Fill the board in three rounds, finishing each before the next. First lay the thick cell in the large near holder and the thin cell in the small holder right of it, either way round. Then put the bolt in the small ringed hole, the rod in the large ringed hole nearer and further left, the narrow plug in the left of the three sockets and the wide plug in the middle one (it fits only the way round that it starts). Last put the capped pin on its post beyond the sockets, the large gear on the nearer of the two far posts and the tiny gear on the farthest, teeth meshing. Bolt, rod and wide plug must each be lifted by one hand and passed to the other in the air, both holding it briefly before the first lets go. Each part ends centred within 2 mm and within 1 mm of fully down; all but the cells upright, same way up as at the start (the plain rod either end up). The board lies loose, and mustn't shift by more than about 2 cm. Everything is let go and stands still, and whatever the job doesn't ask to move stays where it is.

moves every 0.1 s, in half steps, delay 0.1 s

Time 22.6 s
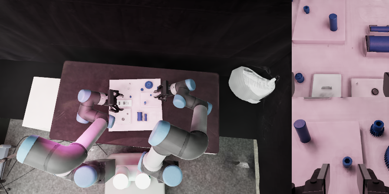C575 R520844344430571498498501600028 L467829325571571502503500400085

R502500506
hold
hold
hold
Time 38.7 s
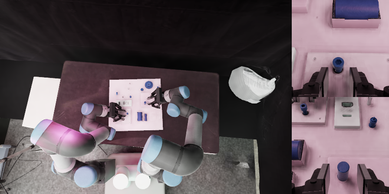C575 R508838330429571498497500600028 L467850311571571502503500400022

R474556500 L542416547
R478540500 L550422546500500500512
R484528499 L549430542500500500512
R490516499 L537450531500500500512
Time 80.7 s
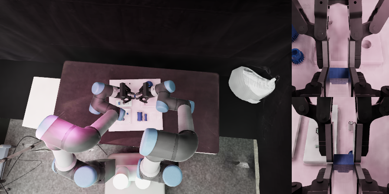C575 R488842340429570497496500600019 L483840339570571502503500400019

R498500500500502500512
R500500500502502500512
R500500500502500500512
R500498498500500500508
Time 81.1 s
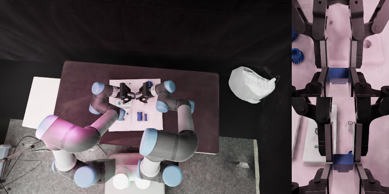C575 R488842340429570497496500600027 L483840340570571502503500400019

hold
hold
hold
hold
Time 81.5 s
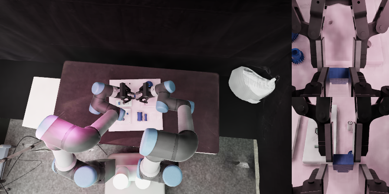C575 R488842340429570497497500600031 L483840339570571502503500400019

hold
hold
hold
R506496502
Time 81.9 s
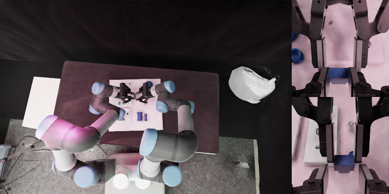C575 R488842340429570497496501600031 L483840339570571502503500400019

R510490501
R522478502 L496500498
R532466501 L492500497
R534464501 L465506485
R530464502 L440510475
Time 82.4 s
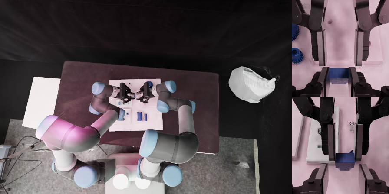C575 R490840339429570497496501600031 L483840339570571502503500400019

R522474502 L407516459
R514482503 L384522449
R508490503 L392530450
R506494504 L406536457
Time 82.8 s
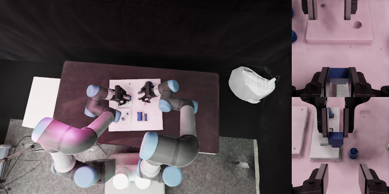C575 R492836339429570497496501600031 L473842335570571501503499400019

R504498504 L438534471
L461528483
L479520492
L490512495
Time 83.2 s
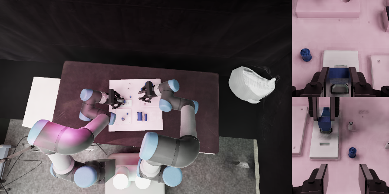C575 R493836340429570497496500600031 L465846331570571502503500400019

L494508498
L496504500
hold
hold
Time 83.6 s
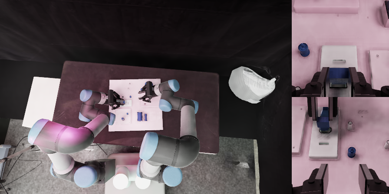C575 R493836340429570497496500600031 L463847330570571502503500400019

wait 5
L502500498
L500502498
L500504498
L500506500
L500508500
L500508500
L500508500
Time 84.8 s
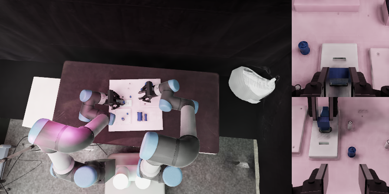C575 R493836340429570497496500600031 L463848330570571502503500400019

L500508500
L500508500
L500508500
L500506500
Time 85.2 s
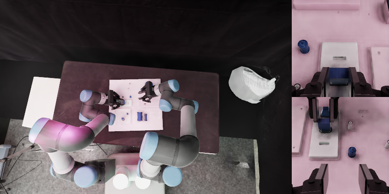C575 R493836340429570497496500600031 L463849331570571502503500400019

L500506500
hold
hold
hold
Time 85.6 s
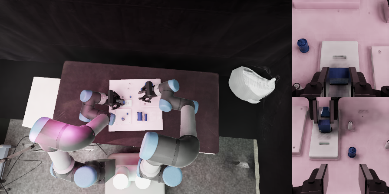C575 R493836340429570497496500600031 L463850331570571502503500400019

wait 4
L500502500
L500504500
L500506500
L500506500
L500504500498500502514
L500504500498500502511
L500502500498500502511
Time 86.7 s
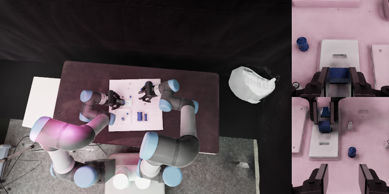C575 R493836340429570497496500600031 L463850331570571502503500400019

L500500500500500500511
L496494500500500500506
L492488501
L478474502
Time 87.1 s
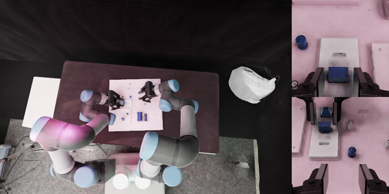C575 R493836340429570497496500600031 L463851330570572501503499400030

L466462501
L434440499
L407420497
R496502500498508496500 L371398492
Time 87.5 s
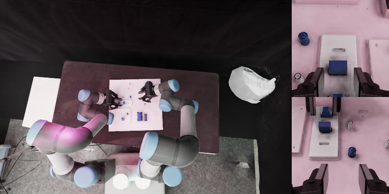C575 R493836340429570497496500600031 L459847330569572501503499400030

R494502502495516492500 L345382490
R486508503487536483500 L330374487
R478512506480552475500 L322370486502500496500
R472516506472570470500 L348388486
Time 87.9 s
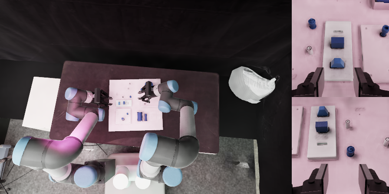C575 R492836340431573500503503600031 L442835329569572501503499400030

R467518509467580466500 L375406488
R465520509465588463500 L417434492
R465520509465592461500 L450456496
R465520509465594461500 L474472500
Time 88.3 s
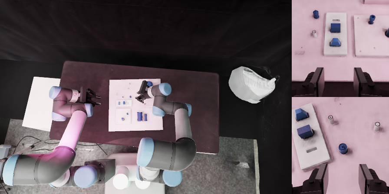C575 R489839341444582509534513593031 L426824328570571501503498400030

R465518509465594461500 L488482501
R463518509465594461500 L494488502
R463518509465594459500 L498490502
R463520509465594459500 L498492502
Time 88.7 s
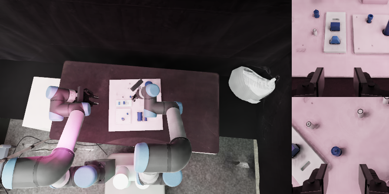C575 R484841342463592514569517570031 L424822327570571501503498400030

R463520509465596459500 L500496502
R465520509465594459500
R465520509467590460500
R470518506471576466500
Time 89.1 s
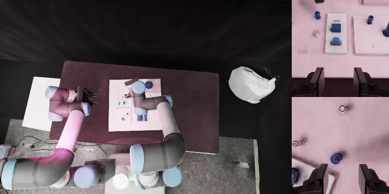C575 R480844343484598509593512535031 L423821328571571501503499400030

R476514504478560474500
R484510503484540481500
R490508503491524489500
R494506502496512494500
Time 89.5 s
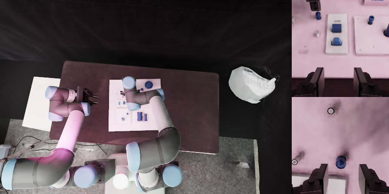C575 R477845343498600501600502508031 L423821328571571502503500400030

R498504500498506496500
hold
hold
hold
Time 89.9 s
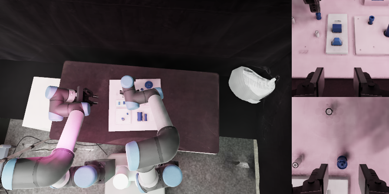C575 R476845343500600500600500504031 L423821328571571502503500400030

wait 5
R498506500
R498512500
R498526498
R498540498
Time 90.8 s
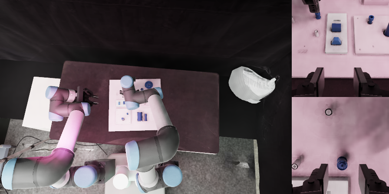C575 R476846343500600500600500504031 L423822328571571501503499400030

R498544496
R500542496
R500534496
R500524496
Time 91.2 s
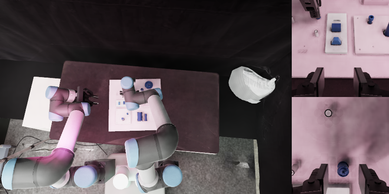C575 R476851343500600500600500504031 L423822328571571501503499400030

R500516498
R500510498
R500506498
R500504498
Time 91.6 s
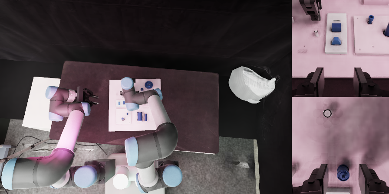C575 R476853343500600500600500504031 L423822328571571501503499400030

R500504496
R500504496
hold
hold
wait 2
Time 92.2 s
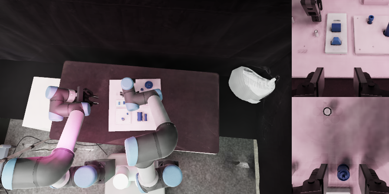C575 R476853343500600500600500504031 L423822328571571501503499400030

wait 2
R500498502500500500469
R500498502500500500469
R500498502500500500469
hold
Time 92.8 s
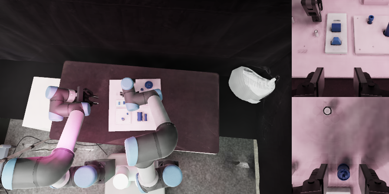C575 R476853343500600500600500504024 L423822328571571501503499400030

R500498502500500500482
R500498502500500500489
R500498502500500500489
R500500500500500500489
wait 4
R500490500
R500478500
R480462500
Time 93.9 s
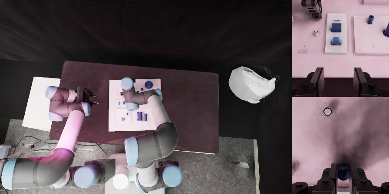C575 R476853343500600500600500504011 L423822328571571501503499400030

R460446499
R429454496
R405466493
R415482493
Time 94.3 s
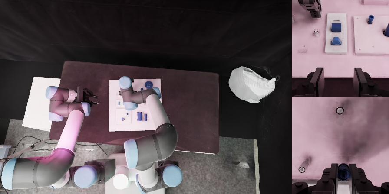C575 R472849343500600499600500504011 L423822328571571501503499400030

R431496493
R456502495
R474504498
R486502499
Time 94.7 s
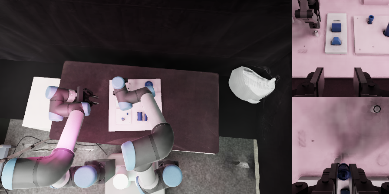C575 R463848342500600500600500504011 L423822328571571501503499400030

R494500498
R496500498
hold
hold
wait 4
